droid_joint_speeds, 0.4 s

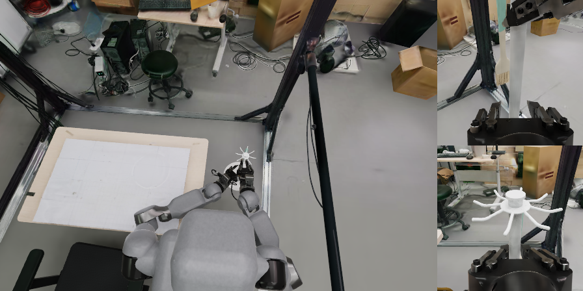R joints -71 67 8 115 31 -32 30, 517 -158 73, 88 5 -47, 5 -100 -1, 19. L joints 39 -76 36 -79 -36 14 -19, 512 -155 -60, 68 -54 -49, -62 -78 0, 45. Camera 49 -30 1287, 41 2 -91, 8 -100 2

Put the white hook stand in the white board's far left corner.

[0.00, 0.00, 0.00, 0.00, 0.00, 0.00, 0.00, 1.00, -0.02, -0.06, 0.01, 0.11, 0.00, -0.04, 0.02, 1.00]
